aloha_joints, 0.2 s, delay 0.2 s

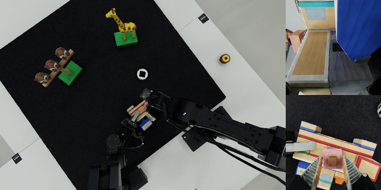R joints 33 81 50 -31 -9 15, 268 -67 130, 30 39 -87, 37 -89 -27, 33. L joints -27 116 19 81 38 105, 271 7 64, 38 -89 -24, -2 25 -97, 62. Camera 294 -49 833, 5 -3 -100, -57 -82 0
[-0.469, 2.031, 0.324, 1.416, 0.657, 1.840, 0.69, 0.582, 1.410, 0.880, -0.549, -0.160, 0.268, 0.36]

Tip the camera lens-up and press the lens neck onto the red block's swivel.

[-0.469, 2.031, 0.324, 1.416, 0.657, 1.839, 0.46, 0.538, 1.410, 1.052, -0.763, -0.163, 0.230, 0.37]
